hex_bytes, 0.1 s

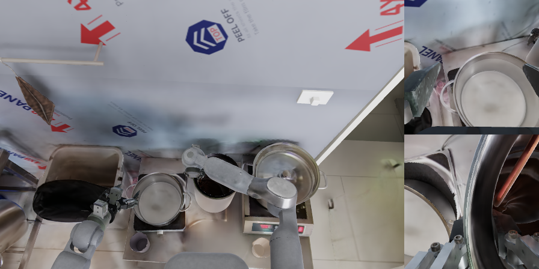R -21 1266 473, 0 100 10, 100 0 -7, 23. L -304 1137 379, 26 59 77, 95 0 -32, 88. Camera 1550, 1 87 50, 100 -1 0

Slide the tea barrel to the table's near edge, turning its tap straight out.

7748067F08187F3733FEE81480080180080A7F0000
